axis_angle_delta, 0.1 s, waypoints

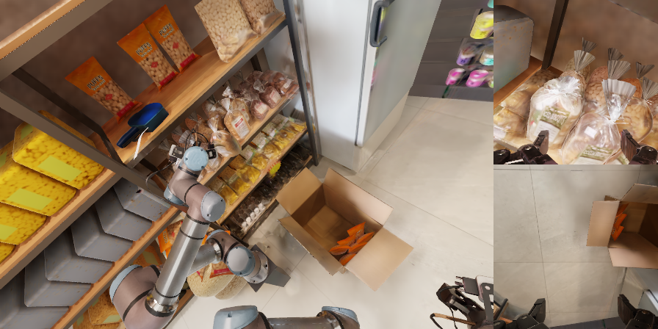R 369 -317 1105, 48 -1 -88, -1 100 -2, 88. L 187 640 1186, 1 80 -60, 91 25 34, 88. Camera 165 -101 1802, 18 60 -78, 67 -65 -35

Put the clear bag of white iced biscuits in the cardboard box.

left position: -4.7 2.5 3.0; rotation: 0.30 0.94 -0.15 17.0
